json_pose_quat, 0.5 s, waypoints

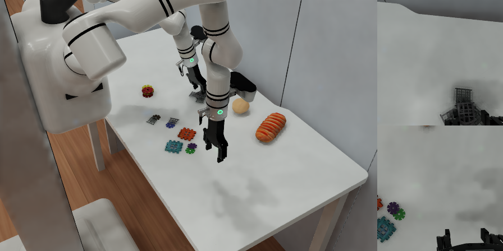R 291 -248 122, 1 0 -100, 0 -100 0, 54. L 480 129 44, 30 4 -95, 16 -99 1, 41. Camera -185 -890 909, 39 65 -65, 86 -52 0
{"right": {"position": [0.291, -0.248, 0.122], "rotation": [0.000, -1.000, 0.000, -0.004], "gripper": 0.054}, "left": {"position": [0.480, 0.129, 0.044], "rotation": [0.008, -0.985, -0.078, -0.153], "gripper": 0.041}}

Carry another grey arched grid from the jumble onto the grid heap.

{"right": {"position": [0.291, -0.247, 0.122]}, "left": {"position": [0.337, 0.108, 0.074], "rotation": [0.004, -0.981, -0.183, -0.058], "gripper": 0.042}}
